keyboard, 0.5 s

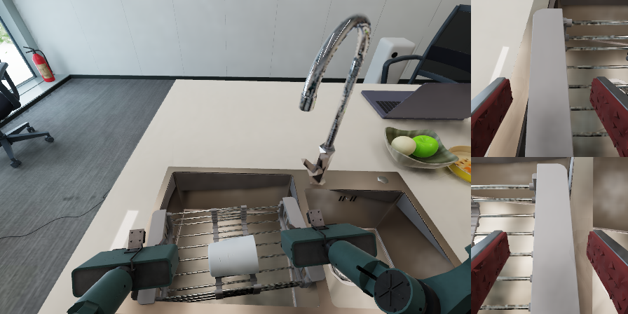R 162 484 284, -9 70 71, 99 0 12, 48. L -193 483 240, -7 69 72, 99 -1 11, 50. Base. Camera 528, 0 67 74, 100 0 0

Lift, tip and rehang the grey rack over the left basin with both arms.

R> a1 f5 s2 i1 l4 x1 L> d1 f11 s1 k1 j5 x2
